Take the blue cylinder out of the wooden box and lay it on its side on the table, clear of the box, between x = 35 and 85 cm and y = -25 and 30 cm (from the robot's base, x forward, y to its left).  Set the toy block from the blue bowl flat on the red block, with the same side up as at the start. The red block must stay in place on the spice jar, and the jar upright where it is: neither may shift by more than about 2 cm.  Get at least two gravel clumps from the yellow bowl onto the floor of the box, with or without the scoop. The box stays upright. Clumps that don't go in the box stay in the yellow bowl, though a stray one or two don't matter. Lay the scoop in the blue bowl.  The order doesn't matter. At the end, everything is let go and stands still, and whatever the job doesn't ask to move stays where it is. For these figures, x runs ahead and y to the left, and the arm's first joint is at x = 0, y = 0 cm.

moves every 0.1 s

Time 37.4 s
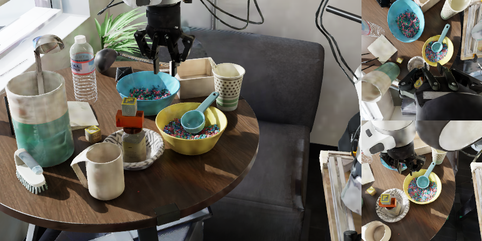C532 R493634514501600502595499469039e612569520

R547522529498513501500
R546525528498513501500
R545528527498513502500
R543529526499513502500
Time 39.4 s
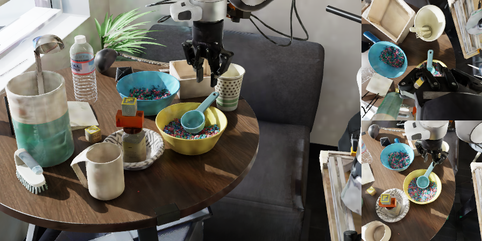C532 R517651534501600501580500440039e635568526

R507504500
R507504500
R505503500
R503501499
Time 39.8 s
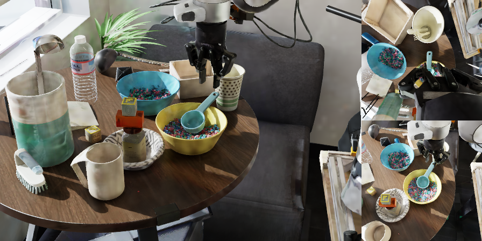C532 R519652534500600500580500440039e637568526

hold
R499500498
R498500498
R498500499
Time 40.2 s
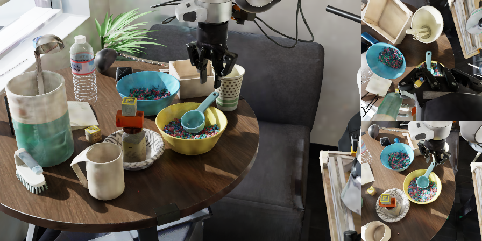C532 R519652534500600500580500440039e638568526

hold
hold
hold
hold
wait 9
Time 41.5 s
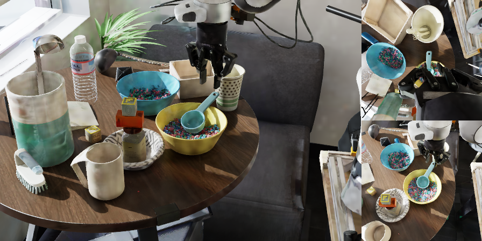C532 R519652534500600500580500440039e638568526

hold
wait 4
R504508504500499500500
R506515509500497500500
R507522511500497500500
